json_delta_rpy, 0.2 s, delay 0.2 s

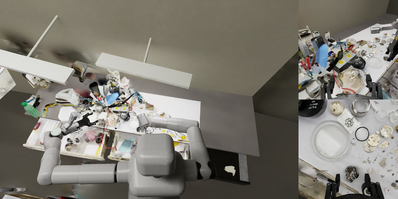R 373 83 33, 13 5 -99, 38 -92 0, 53. L 406 428 204, 58 -75 -31, -79 -61 0, 68. Camera -112 37 1357, 50 -1 -87, -3 -100 0

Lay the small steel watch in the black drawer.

{"right": {"position": {"x": -0.6, "y": -0.6, "z": -2.4}, "grip": 0.78}, "left": {"grip": 0.99}}
